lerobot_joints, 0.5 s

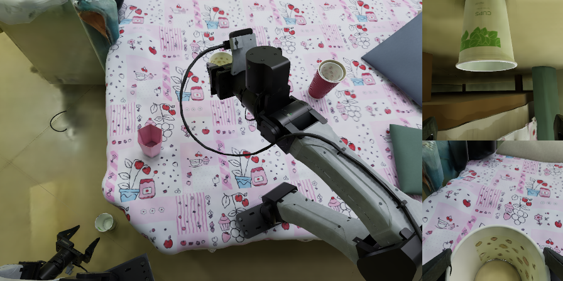R joints 10 56 45 -11 9 4, 346 -198 723, 93 0 -36, -1 -100 -1, 70. L joints 65 187 88 -25 49 -49, 203 358 141, 53 -65 -55, 78 63 1, 91. Camera 5 19 1161, 35 -23 -91, -39 -92 8
{"right_j1.pos": 10.0, "right_j2.pos": 55.6, "right_j3.pos": 44.7, "right_j4.pos": -10.5, "right_j5.pos": 9.3, "right_j6.pos": 3.9, "right_grip.pos": 72, "left_j1.pos": 64.6, "left_j2.pos": 186.5, "left_j3.pos": 87.9, "left_j4.pos": -24.8, "left_j5.pos": 49.0, "left_j6.pos": -48.6, "left_grip.pos": 92}

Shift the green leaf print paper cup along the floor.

{"right_j1.pos": 0.1, "right_j2.pos": 50.7, "right_j3.pos": 40.1, "right_j4.pos": -10.9, "right_j5.pos": 17.9, "right_j6.pos": 5.8, "right_grip.pos": 70, "left_j1.pos": 65.4, "left_j2.pos": 188.8, "left_j3.pos": 89.1, "left_j4.pos": -24.7, "left_j5.pos": 48.6, "left_j6.pos": -48.9, "left_grip.pos": 93}
